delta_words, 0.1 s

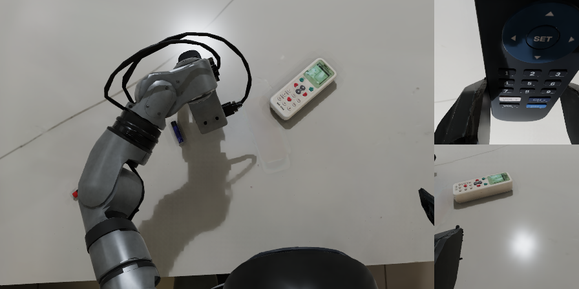R 338 598 80, -44 25 86, 90 10 44, 80. L -39 689 285, -4 91 42, -93 12 -34, 43. Camera 733, 0 97 23, 100 0 0

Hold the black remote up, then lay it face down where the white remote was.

R left 28 up 3 away 13 tipaway 2 ccw 7 tipleft 10 L right 23 up 51 near 12 tipaway 13 cw 3 tipright 23 close 43
